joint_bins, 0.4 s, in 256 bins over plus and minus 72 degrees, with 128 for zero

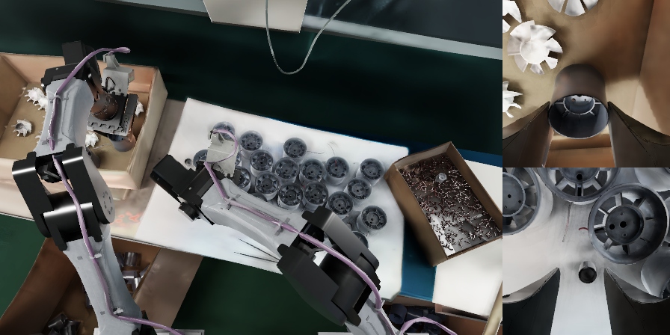R joints 53 127 95 -43 33 63, 327 104 28, 56 -14 -82, -25 -97 0, 44. L joints 15 136 119 -59 7 25, 476 355 47, 27 -5 -96, -18 -98 0, 53. Camera 49 25 814, 41 1 -91, 2 -100 0

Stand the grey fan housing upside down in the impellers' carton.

128 128 128 128 128 128 128 128 129 129 128 128 128 106
